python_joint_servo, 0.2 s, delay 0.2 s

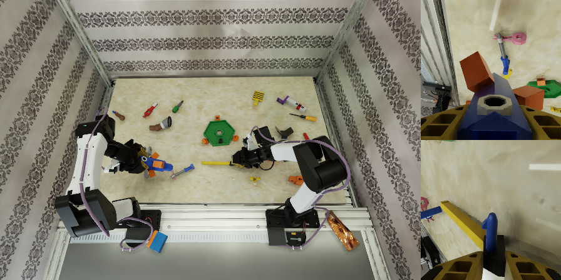R joints 21 95 34 -6 -41 33, 234 -99 28, 4 73 -68, -4 -68 -73, 17. L joints 14 69 60 -87 33 -90, 171 248 187, 2 -55 -84, 97 20 -11, 38. Camera -173 -11 966, 49 2 -87, 0 -100 -2
right.servo_j([0.361, 1.651, 0.597, -0.101, -0.722, 0.582])
right.gripper.move(0.017)
left.servo_j([0.246, 1.209, 1.049, -1.515, 0.580, -1.572])
left.gripper.move(0.038)

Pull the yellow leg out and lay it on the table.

right.servo_j([0.365, 1.649, 0.602, -0.112, -0.713, 0.582])
right.gripper.move(0.030)
left.gripper.move(0.000)
